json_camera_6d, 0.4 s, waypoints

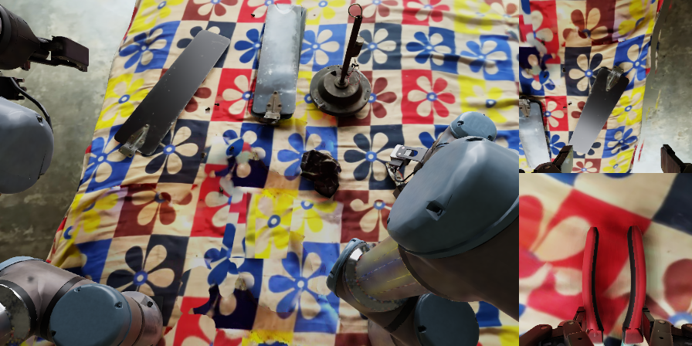R 395 58 940, -3 45 89, -91 35 -20, 57. L -332 -179 584, 1 -5 100, -100 -4 1, 88. Camera 873, 2 -45 -89
{"right": {"position": [0.395, 0.058, 0.940], "rotation": [0.405, 0.821, -0.403, -0.914, 0.351, -0.203], "gripper": 0.057}, "left": {"position": [-0.332, -0.179, 0.584], "rotation": [-0.043, 0.998, 0.048, -0.999, -0.044, 0.005], "gripper": 0.088}}

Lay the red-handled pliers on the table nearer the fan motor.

{"right": {"position": [0.397, 0.031, 0.904], "rotation": [0.406, 0.821, -0.402, -0.914, 0.353, -0.201], "gripper": 0.017}, "left": {"position": [-0.332, -0.179, 0.584], "rotation": [-0.043, 0.998, 0.048, -0.999, -0.044, 0.005], "gripper": 0.088}}
